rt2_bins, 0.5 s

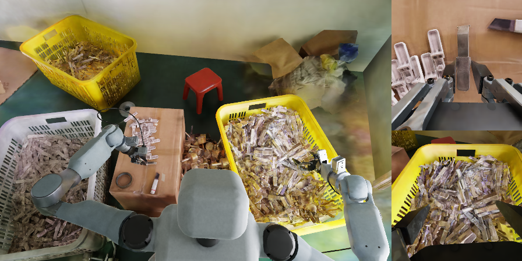R 425 -455 199, 76 30 -58, 38 -93 1, 101. L 433 337 29, 3 -35 -94, -100 -4 -1, 23. Camera -145 26 1205, 57 3 -82, 5 -100 0

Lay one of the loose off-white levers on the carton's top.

0 128 128 128 128 128 128 0 128 128 121 128 128 128 255
